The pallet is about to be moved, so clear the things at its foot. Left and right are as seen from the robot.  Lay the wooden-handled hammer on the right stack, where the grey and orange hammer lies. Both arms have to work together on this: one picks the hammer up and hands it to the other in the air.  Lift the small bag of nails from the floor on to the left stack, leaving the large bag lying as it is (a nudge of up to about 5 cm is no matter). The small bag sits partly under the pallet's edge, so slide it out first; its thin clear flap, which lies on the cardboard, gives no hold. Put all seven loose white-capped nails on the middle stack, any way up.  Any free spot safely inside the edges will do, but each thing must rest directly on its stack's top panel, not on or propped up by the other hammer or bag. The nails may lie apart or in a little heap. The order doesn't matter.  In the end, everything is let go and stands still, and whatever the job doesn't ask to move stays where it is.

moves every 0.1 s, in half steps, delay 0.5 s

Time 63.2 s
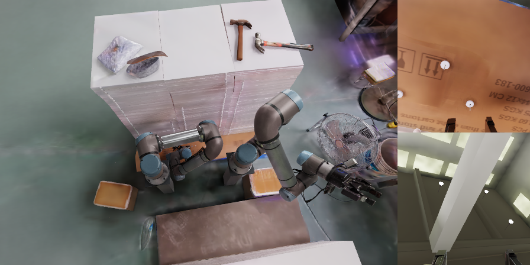C568 R668723271559453435581538545063 L458976406480588543409500459033

L485542516
L489528512500500500468
L492518507500500500468
L495510504500500500468
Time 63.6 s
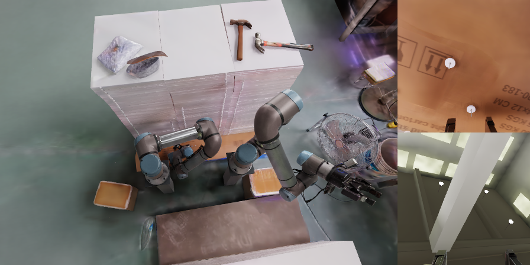C568 R668723271559453435581538545063 L457981409475588541414500448033

L496504502
L497502500500500500480
L497502500500500500495
L500486497
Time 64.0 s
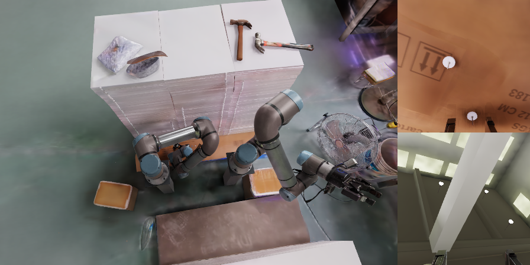C568 R668723271559453435581538545063 L455987411475588540415500447033

L504470495499500502500
L506446492498500503500
L512426491
L514404488495500504500
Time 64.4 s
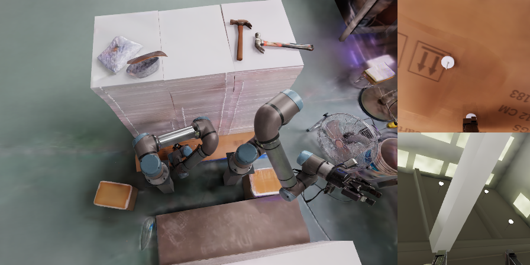C568 R668723271559453435581538545063 L455988412475588540415500447001

L517388488494500505500
L520370487492500504500
L521358486492500504500
L520356487494502505500
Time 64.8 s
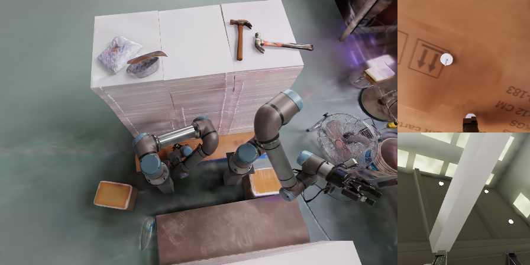C568 R668723271559453435581538545063 L454986411475588540415500447001

L518356489494502505500
L516368492494502505500
L515378494495502504500
L511410496
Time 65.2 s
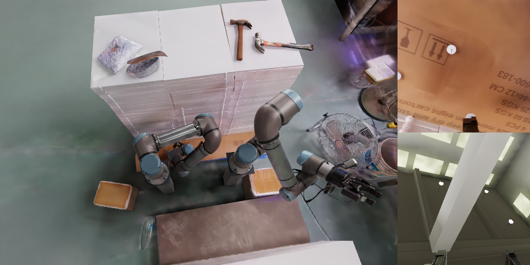C568 R668723271559453435581538545063 L456973410473589537415497447001

L508440496
L505466496
L504482498
L501490498
